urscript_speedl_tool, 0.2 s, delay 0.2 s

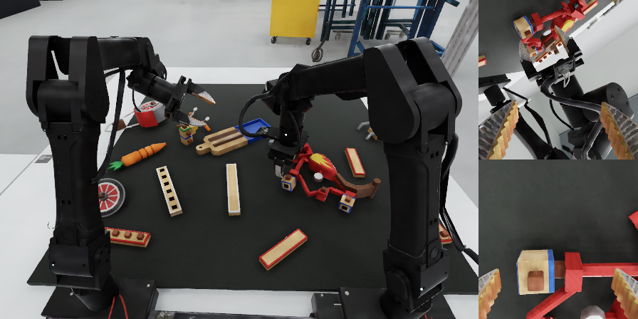R 127 483 538, 4 100 8, 52 -9 85, 77. L -97 349 598, 89 45 -10, 36 -53 76, 59. Camera 566, -1 66 76, 100 1 0

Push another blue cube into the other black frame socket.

speedl(in_tool([0.000, 0.000, 0.013, 0.00, 0.00, 0.00]), a=5) # right
rq_move(37) # right
speedl(in_tool([0.000, 0.000, 0.000, 0.00, 0.00, 0.00]), a=5) # left
rq_move(89) # left
